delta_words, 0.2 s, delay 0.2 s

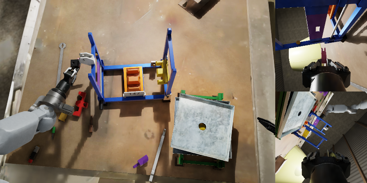R 426 886 194, -85 -5 52, -26 -82 -51, 27. L -250 1036 492, 38 21 90, -21 97 -13, 19. Camera 1149, 0 95 32, 100 0 0

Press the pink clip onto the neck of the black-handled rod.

R right 0 close 1 L right 9 down 22 away 16 tipaway 6 cw 4 tipleft 3 close 19
